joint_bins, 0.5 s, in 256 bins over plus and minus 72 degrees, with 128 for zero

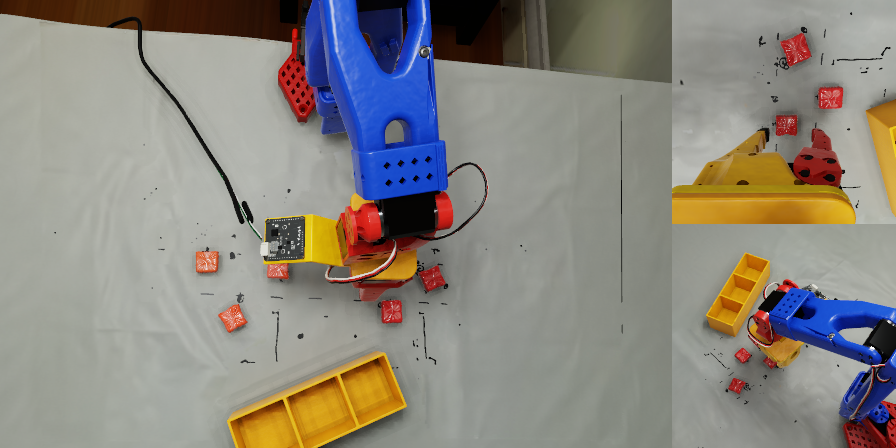R joints -13 -6 32 63 -8, 173 39 27, 1 0 -100, 100 4 1, 37. Camera 240 -30 464, -23 9 -97, -4 99 10

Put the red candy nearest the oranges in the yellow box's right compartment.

128 134 130 120 127 41
